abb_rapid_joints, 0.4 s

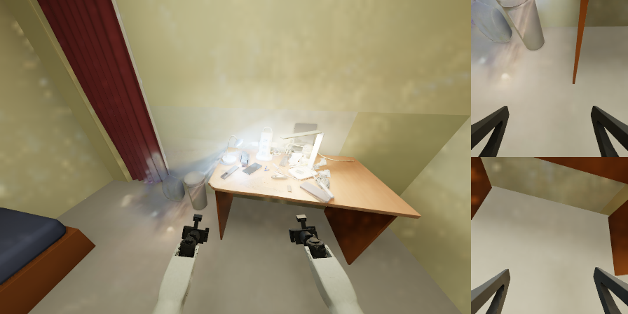R joints 6 -8 0 97 1 -40 -1, 595 -299 -126, 78 -11 -62, -1 -99 17, 89. L joints -6 10 -1 -97 0 40 0, 598 286 -127, 78 8 -62, -3 -99 -16, 89. Torso joints -430. Base. Camera 150 62 623, 86 1 -51, 1 -100 0
T_ROB_R: MoveAbsJ [6.0,-8.5,-0.5,97.1,0.9,-40.2,-0.9], vmax, fine, tool0;
T_ROB_R: g_MoveTo 89.3;
T_ROB_L: MoveAbsJ [-5.6,9.5,-1.0,-96.7,0.2,39.7,-0.3], vmax, fine, tool0;
T_ROB_L: g_MoveTo 89.2;
Set_torso [-430.2];
Set_base [0.0,0.0,0.0];

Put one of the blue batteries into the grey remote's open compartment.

T_ROB_L: g_MoveTo 89.0;
Set_torso [-402.7];
